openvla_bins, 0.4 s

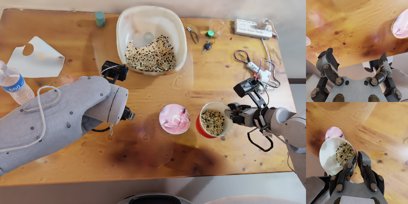R 252 33 812, -57 -13 81, 79 -36 50, 5. L -123 24 724, -7 11 99, 95 30 4, 120. Camera 855, 14 -35 -93

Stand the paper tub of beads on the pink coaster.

90 118 125 129 125 121 4 128 128 128 128 128 128 255
